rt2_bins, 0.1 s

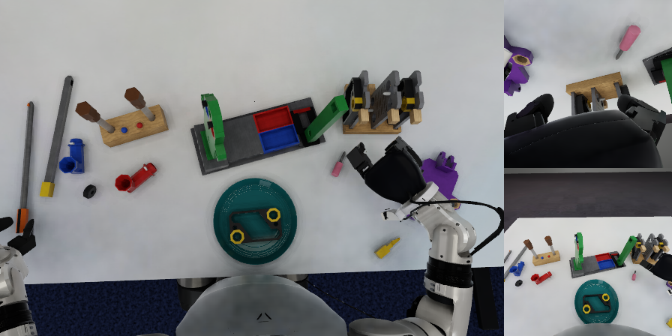R 297 -252 79, 60 -21 -77, 38 92 5, 82, tips -18 32 125, -20 126 123, -48 41 56. L 183 468 56, 63 -14 -76, 11 99 -9, 38, tips 10 53 125, 11 100 132, 47 35 55. Camera 155 15 692, 20 -1 -98, -3 -100 1

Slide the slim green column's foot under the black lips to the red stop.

0 128 128 128 128 128 128 16 128 128 128 128 128 128 128 128 128 127 130 127 128 129 130 135 128 128 128 128 128 128 128 128 128
